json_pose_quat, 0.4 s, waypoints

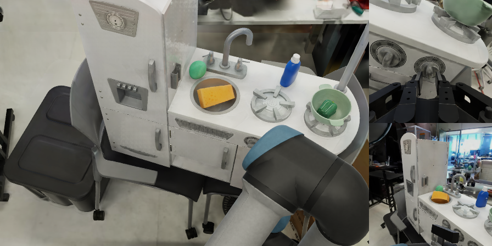R 619 -246 47, 80 -39 -45, -22 -90 39, 22. Camera -8 61 1138, 57 3 -82, 6 -100 0
{"arm": {"position": [0.619, -0.246, 0.047], "rotation": [0.229, 0.852, -0.003, 0.470], "gripper": 0.022}}

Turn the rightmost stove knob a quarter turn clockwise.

{"arm": {"position": [0.620, -0.247, 0.046], "rotation": [0.228, 0.852, -0.002, 0.471], "gripper": 0.013}}
